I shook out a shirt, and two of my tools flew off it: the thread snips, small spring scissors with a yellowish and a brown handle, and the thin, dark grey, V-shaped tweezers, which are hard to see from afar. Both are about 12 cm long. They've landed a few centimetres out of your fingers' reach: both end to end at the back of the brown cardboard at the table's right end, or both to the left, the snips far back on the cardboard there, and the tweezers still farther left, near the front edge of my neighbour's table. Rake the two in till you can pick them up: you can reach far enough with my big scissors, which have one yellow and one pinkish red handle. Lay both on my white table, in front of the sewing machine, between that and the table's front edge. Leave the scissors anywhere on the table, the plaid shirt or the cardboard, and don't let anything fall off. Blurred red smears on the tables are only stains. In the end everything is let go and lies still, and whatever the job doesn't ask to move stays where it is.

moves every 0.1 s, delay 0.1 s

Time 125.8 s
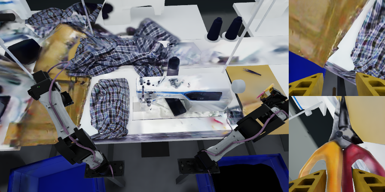C558 R677707390514530594457588479031 L401683356482595527584500554040

R506501545502501500490
R507501546502501500490
R507502546502501500490
R506503545501501501490
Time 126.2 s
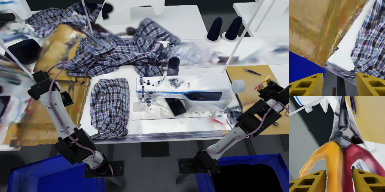C558 R678706405512528595458588480031 L401683356482595527584500554040

R505506545501501501490
R506510545
R506514540
R506519538498502503490
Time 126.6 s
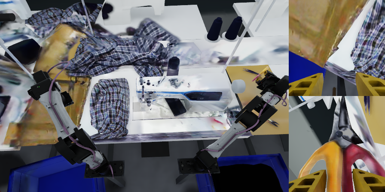C558 R680705422511524597460590483031 L401683356482595527584500554040

R506521535497502503490
R507520533497502503490
R504518522497503503490
R503517518497503503490
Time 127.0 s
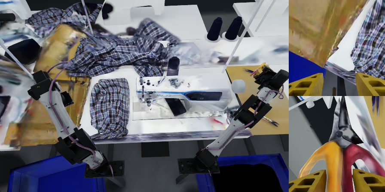C558 R681708432511524597459590483031 L401683356482595527584500554040

R503516516497502502490
R505514517498502501490
R502516516497502501490
R500518514497502502490
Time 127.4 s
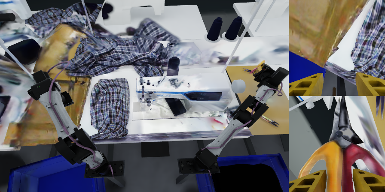C558 R683708436511524597459590483031 L401683356482595527584500554040

R500517513497502502490
R500516512497502502490
R501515511497502502490
R501515511497502502490
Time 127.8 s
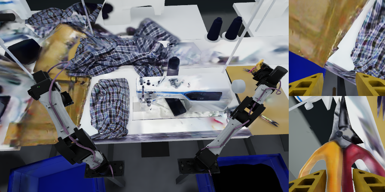C558 R683710440512524596459589482031 L401683356482595527584500554040

R500515508497501502490
R498516505497501502490
R497516503497501502490
R498514503498501502490
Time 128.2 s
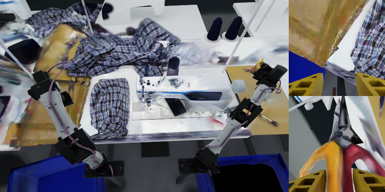C558 R684710441512524596458589482031 L401683356482595527584500554040

R498513503
R498512503
R498511503
R498510503
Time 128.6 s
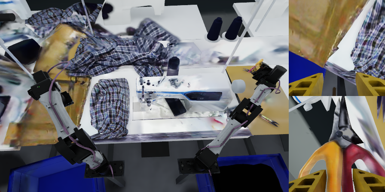C558 R683712441512526596457588481031 L401683356482595527584500554040

R500506502
R501504500
R502504499
R502502499
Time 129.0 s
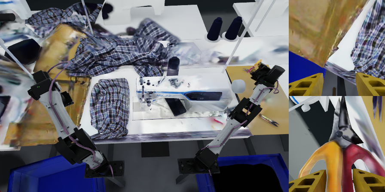C558 R683713442512527596456588481031 L401683356482595527584500554040

R502498500
R502497500
R502497500
R502495500
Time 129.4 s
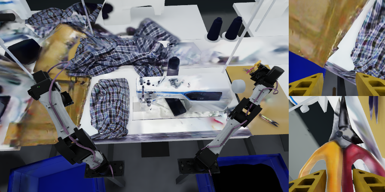C558 R683716442512528595456587480031 L401683356482595527584500554040

R502492499
R501491499
R500493500
R500493500
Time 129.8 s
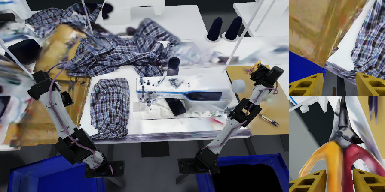C558 R683715442512527596456588481031 L401683356482595527584500554040

R501502500
R501512500501501501490
R501523501
R501531501501501503490
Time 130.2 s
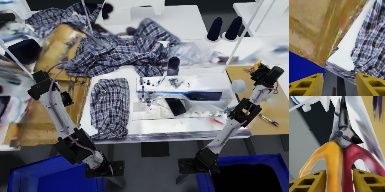C558 R683715442512525596457588482031 L401683356482595527584500554040

R501526500
R501525501
R500526500
R500526500
